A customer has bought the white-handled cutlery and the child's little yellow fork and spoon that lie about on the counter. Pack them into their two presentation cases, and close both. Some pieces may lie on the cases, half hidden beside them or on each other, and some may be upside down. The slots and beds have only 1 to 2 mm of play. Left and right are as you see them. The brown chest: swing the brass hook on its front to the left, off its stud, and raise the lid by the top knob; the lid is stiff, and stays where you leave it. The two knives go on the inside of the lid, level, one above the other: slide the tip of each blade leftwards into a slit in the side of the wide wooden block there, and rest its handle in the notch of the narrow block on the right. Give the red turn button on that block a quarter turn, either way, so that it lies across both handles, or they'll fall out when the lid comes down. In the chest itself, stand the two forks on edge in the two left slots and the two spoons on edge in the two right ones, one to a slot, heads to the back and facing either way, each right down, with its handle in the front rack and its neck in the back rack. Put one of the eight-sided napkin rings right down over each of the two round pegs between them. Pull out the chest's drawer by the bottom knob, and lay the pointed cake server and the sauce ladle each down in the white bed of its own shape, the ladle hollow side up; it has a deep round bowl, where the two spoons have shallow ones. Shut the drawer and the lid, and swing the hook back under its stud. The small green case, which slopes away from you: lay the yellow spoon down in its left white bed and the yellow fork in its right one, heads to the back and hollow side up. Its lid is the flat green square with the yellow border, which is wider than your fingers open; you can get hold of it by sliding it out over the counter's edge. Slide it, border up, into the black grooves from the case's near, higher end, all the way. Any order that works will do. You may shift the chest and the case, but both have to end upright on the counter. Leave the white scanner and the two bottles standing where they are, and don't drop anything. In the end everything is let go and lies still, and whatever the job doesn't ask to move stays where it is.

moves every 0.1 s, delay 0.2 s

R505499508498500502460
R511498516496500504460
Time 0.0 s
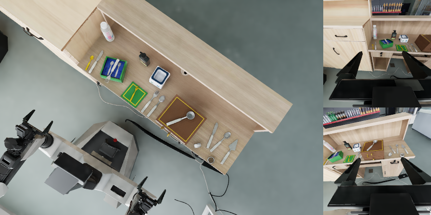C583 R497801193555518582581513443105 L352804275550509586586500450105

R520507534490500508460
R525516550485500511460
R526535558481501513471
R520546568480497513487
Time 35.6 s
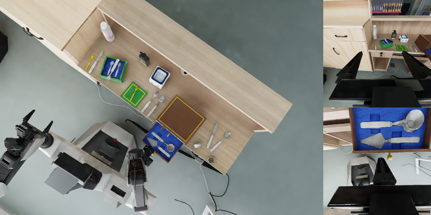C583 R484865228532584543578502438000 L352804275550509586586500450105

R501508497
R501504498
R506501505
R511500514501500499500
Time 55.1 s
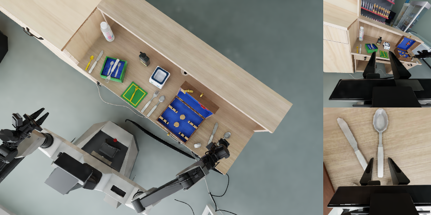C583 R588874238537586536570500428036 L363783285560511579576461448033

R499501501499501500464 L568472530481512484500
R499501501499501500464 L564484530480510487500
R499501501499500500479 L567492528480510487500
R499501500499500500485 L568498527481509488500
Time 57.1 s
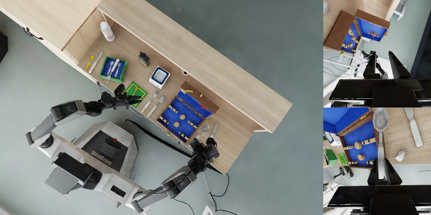C583 R546843249494579561556553436015 L478820297598511514504409541033

R438472535508494523490 L511525487494503499500
R439479540506494524490 L507515489496503499500
R440487544505492526490 L504505494
R442492547504491527490 L502501497
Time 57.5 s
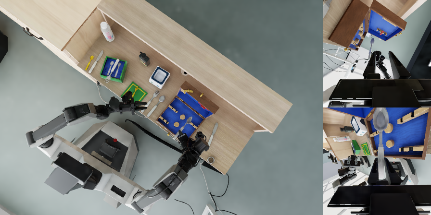C583 R522832261466565567535575444015 L483832291599511508506414550033

R446500545501491526490 L501498499
R448503543501491524490 L501499498
R457503535501492520490
R464504527501493516490 L501499498
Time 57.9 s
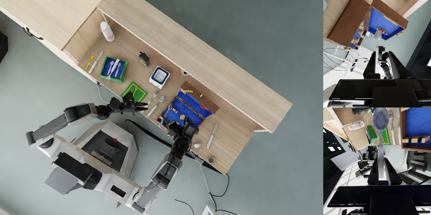C583 R503828277441547565512585449015 L483832291599510508505414550033

R477503519500495510490
R485502513500497506490
R494499507501499503490
R498498502
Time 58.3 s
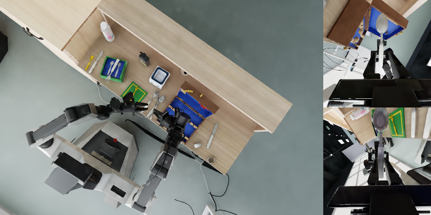C583 R490830287427534560498586449015 L483832291599510507505414550033

R500497500
R501497500
R501497500
R500497500
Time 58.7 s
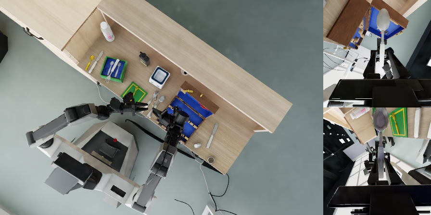C583 R489830287427533560498586450015 L483832291599510507505414550033

R501498500
hold
L507501502501498501500
L514501503502497502500
L517502502501498502500
L517502502501498501500
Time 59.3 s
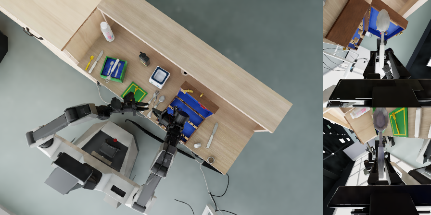C583 R489829287427533560498586450015 L486832291599511509505414550033

L514502502
L511502500
L506501500
L502501501
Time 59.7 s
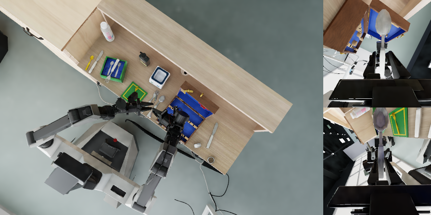C583 R489829287427532560498586450015 L491832292599512511505413550033

L500502501500500500467
L500502501500500500467
L499502501501500501482
L499502502501500501486
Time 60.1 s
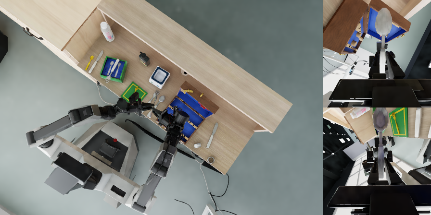C583 R489830287427533560498586450015 L492832292599511511505413550015

L499501501500500501486
L500501501500500501486
hold
hold
hold
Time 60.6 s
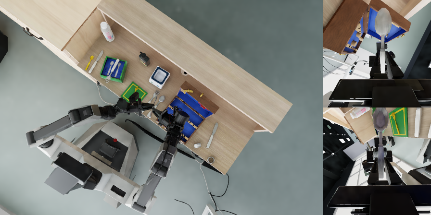C583 R489830287427533560497586450015 L492832292599512511505413550015

hold
R500500500500500500517
R500500500500500500517
R500500500500500500512
L500497500
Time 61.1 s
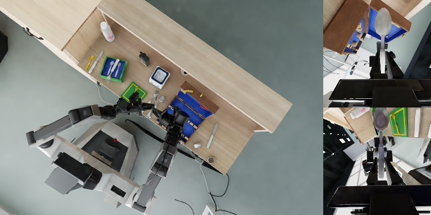C583 R489830287426532559497586450029 L492833292599513510507413550015

L500497500
L500498500
hold
R507496495
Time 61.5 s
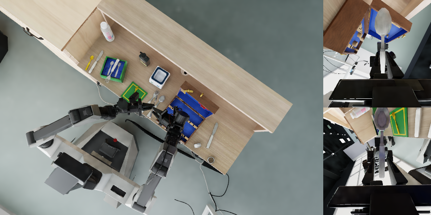C583 R489830287426532559497586450030 L492833292599513510506413549015

R515492489
R517491488506496487500
R516490490513492474500
R500490499517489466500 L497499505505499503490
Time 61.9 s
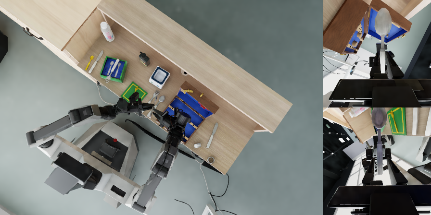C583 R493829284427536558506588452030 L492833292599512511506413549015

R486493506519486462500 L495498509510499507490
R477493509519484462500 L492496513520497514490
R477494509519485463500 L489493518530496520490
R481495507516488469500 L488491516530497521490
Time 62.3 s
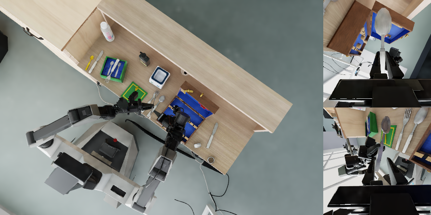C583 R492828285441557558558579482030 L490835294596523515517408534015

R484495505513489476500 L490491513528498520490
R489495503508493484500 L492493511524499517490
R492497501504497490500 L495494507519499514490
R495497500502498495500 L497495504512499509490
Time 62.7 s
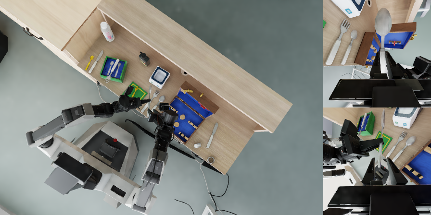C583 R486827287455564562584554505030 L485833301585541532545411496015

R497498500 L499496501507500505490
L500497500504500502490
L501497499
L501497498
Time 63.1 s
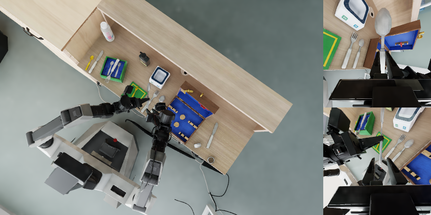C583 R485827288457565563586551507030 L483833303581545538553417486015

L501497498
L501497499
L501497499
L501498499
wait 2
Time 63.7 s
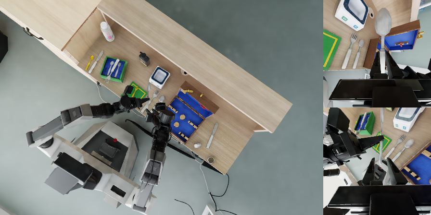C583 R485827288457565562586550507030 L484832303581545538553417485015

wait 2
R497507505500501500500
R494513511499502500500
R491517514498502501500
R490520514498502501500
R492518512
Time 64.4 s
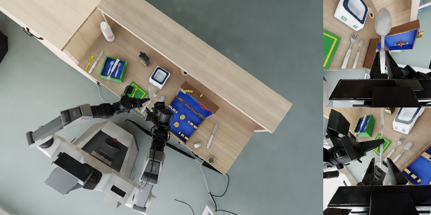C583 R484828291459565564587550505030 L484832302581545538553417485015

R493514509
R497509505
R499505502
R500503501499500501470
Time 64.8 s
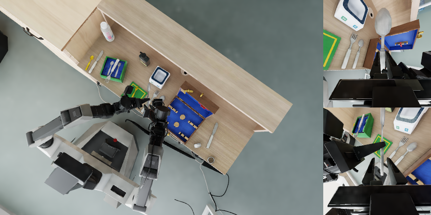C583 R481833294459565564587550504030 L484832302581545538553417485015

R500502501499500501470
R500502500500500501484
R499501500500500501494
R499500500500500500494
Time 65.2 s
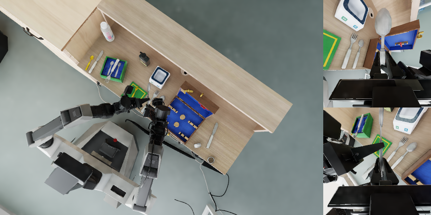C583 R482833295459565564587550504007 L484832303581545539553417485015

R499500500500500500494
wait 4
L500500500500500500515
L500500500500500500515
L500500500500500500511
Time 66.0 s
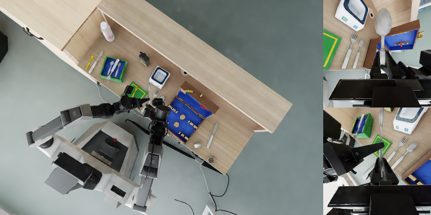C583 R481833295459565564586550504007 L484832303581545539553417485017

R502500500
R502500500
R502500500
L491495496
L481490492
L464493505502501507500
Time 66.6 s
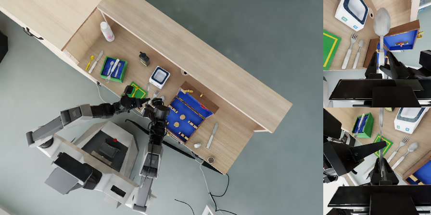C583 R481833295459565564586550504007 L483832302581545539553417485028

L452500521504502514500
R511501493499503498494 L446511544506501520508
R522503487498506496494 L446518558509500524508
R542510473494512491494 L447522561509500526500
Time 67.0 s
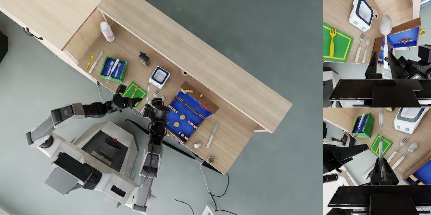C583 R481834294460566563587550503007 L467831307574555538565428477031

R556509464492517487494 L448525559508501526500
R562510458491520487494 L449522560509501526500
R563510457491520486494 L448523560509501526500
R564511456491520486494 L452521556509501524500
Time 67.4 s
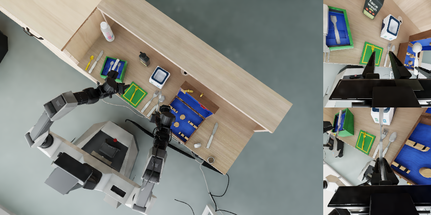C583 R501841282484578561591535479007 L447840329551574545586461466035

R563511456491519487494 L454520553508500523500
R561513457491519487494 L464522540505500517500
R559515458492519488494 L473523530504499512500
R545517466493514491494 L485521515502499507500
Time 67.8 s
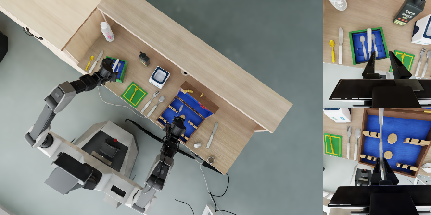C583 R526846265516585550587512452007 L430847349528580553592493460035

R534519474494511493494 L495518505
R518519486496506496494 L499509502
R505519494 L498504501
R500512498 L498501501
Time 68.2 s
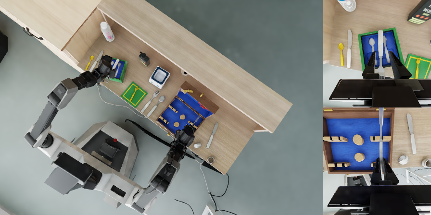C583 R540851256533585541579499438007 L427853352523581554592500461035

R500506498 L498501501
R500502499 L498501501
L498501501
L498501501
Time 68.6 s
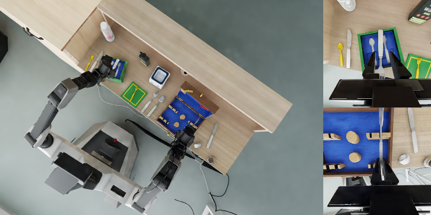C583 R540854255533585540579499438007 L427854352523581554592500461035

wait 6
R500502500500499501494 L499507500
R501505501 L499514500501501502500
R501507501500500502494 L499519501
R501507501 L500520501
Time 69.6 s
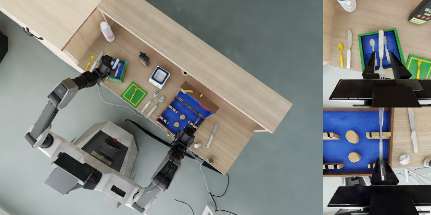C583 R540855255532586540579498439007 L426855353523580555592501461035

R500506500 L501514502
R499505499 L502509503
R500504500 L502504502
R500504500 L502500502
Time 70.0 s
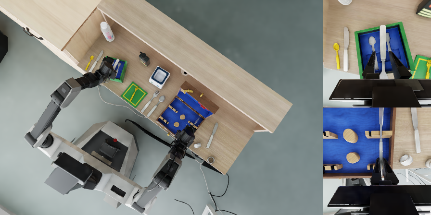C583 R540857255532586540579499439007 L426862353521581554592502460035

R500504500 L501499501501500500464
R500503500 L501499500501500500464
R500506499 L501499500500500500479
R500508500 L501499500500500499485
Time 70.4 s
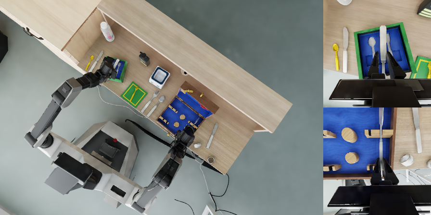C583 R540859255532586540579499439007 L426862354521581555592503461015

R499507499 L501499500500500500485
R498505498 L501499500500500500485
R498505498
R498505498
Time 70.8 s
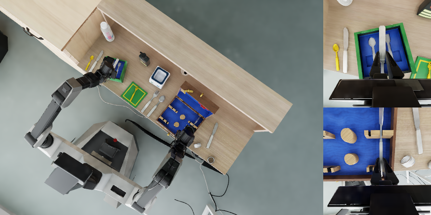C583 R541859256533585541579499439007 L426862354521581555592503461015

R498505498 L500489500
R498505498 L500479500
R498504498 L500478501
R498504498 L502479503
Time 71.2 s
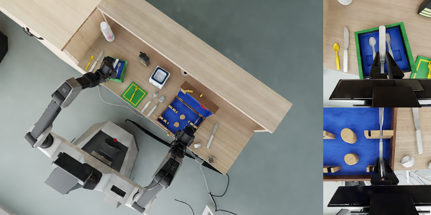C583 R541859256533585541579499439007 L426861353520582554592503460015

R498504498 L501489501
R499504498 L500496500
R499504498
R498504498
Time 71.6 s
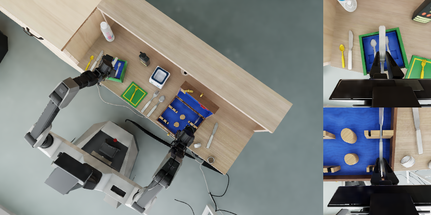C583 R541859256532585541579499439007 L426855354521581555592503461015

R499504498
R498504498
R498504498
R498504498
R499504498
R499504498
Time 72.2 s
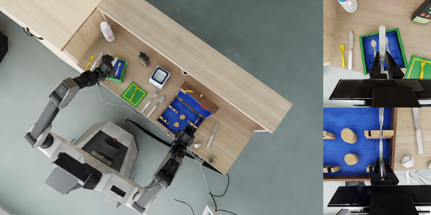C583 R541859256532585541579499439007 L426855354521581555592503461015

R498504498
R498504498
R498504498
R499504498
R499504498
R498504498500500501514 L507496492498504497490
R498504498500500501512 L513492484495508494490
R499503498499500501508 L523482470491516487490
R501497501 L532475459488522482490
R501497501 L534473453486524481490
R501497501 L534476452486525480490
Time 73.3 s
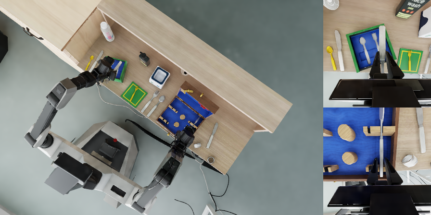C583 R540861255531586540579500439017 L433851345541582541583485447015

R500488500 L534488451486526480490
R499479499 L534497450485526480490
R499479498 L533505452486525481490
R501480501 L531511454487523482490
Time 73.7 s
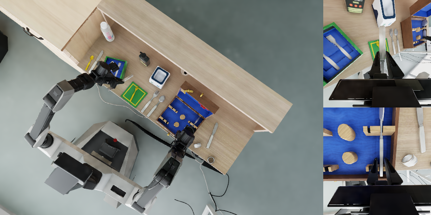C583 R540860254530587539579500439017 L450841323576565498543447427015

R498477503502498499500 L526511462489519485490
R496473505503497498500 L521509469491517488490
R479474519501478493510 L515506480494511492490
R461479532498460489510 L510505487497506495490
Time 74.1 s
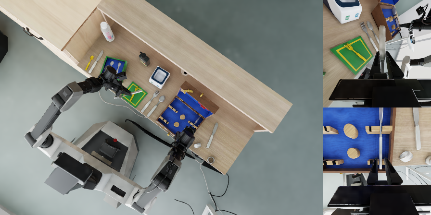C583 R539854253529588539580500440017 L459843309583546468512430430015

R448483540498453487505 L505503493499503497490
R446484542500451486500 L503501497
R446486543501451485500 L502500499
R447489542501452484500
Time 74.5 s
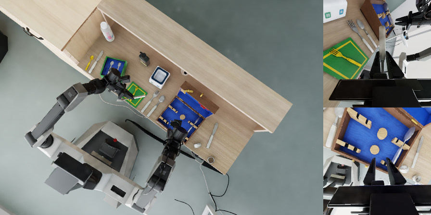C583 R521848265516585550598482500027 L462845304583539460501427432015

R445489542503452484500
R444491541505451485500 L501501498
R444491541507452484500
R445492540508454484500
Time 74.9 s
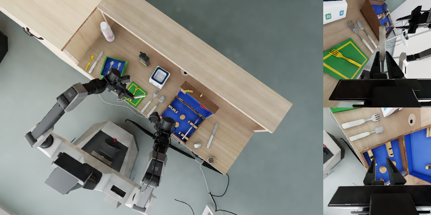C583 R500842281496581559567459561027 L463845305583539460501427432015

R446492538509457484500
R449493536510459485500
R457495530509466487500
R465496526508473489500
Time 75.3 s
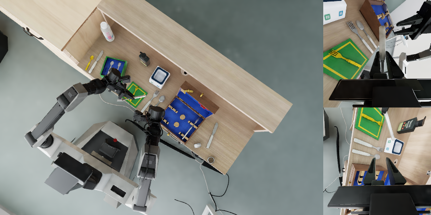C583 R480838294477576560507439579027 L463845304583539459501427432015

R476498517505482493500
R484498512504489497500
R492500506502494499500
R497500503
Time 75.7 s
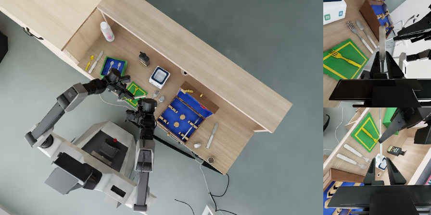C583 R470837301468574559478434572027 L463845304583539459501427432015

R498499502
R498498502
R498498502
R498499501
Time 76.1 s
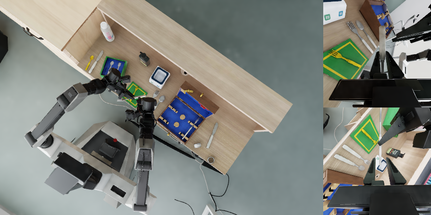C583 R470837302467574559477434571027 L463845304583539459501427432015

hold
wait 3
R499506505501501500500
R497512511
R496517511
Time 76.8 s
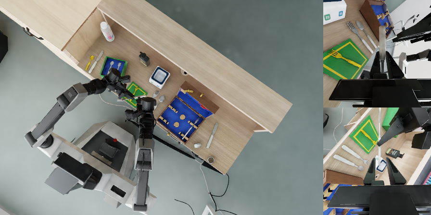C583 R469837303467573560477432570027 L463845304583539459501427432015

R496518511
R496515508
R496513506
R498508503
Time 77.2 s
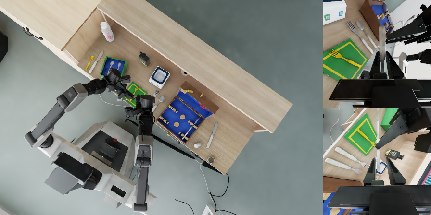C583 R467842307467573560477432570027 L463845304583539459501427432015

R500504501
R501501500500501500473
R501501499500501500473
R501500500500501500487
